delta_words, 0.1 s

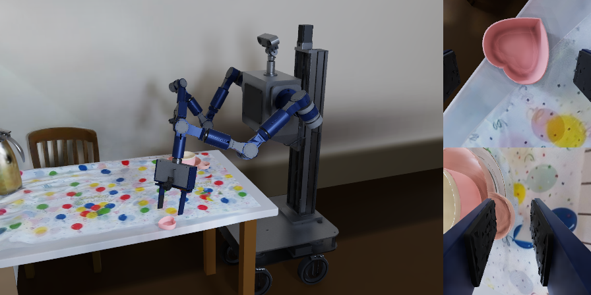R -224 711 2094, -5 81 -59, -28 55 78, 24. L -189 757 1419, -15 96 -25, -86 0 51, 85. Base. Camera 825, 0 34 94, 100 0 0

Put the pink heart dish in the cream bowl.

R left 1 away 1 L down 1 near 1 open 1 B500500500
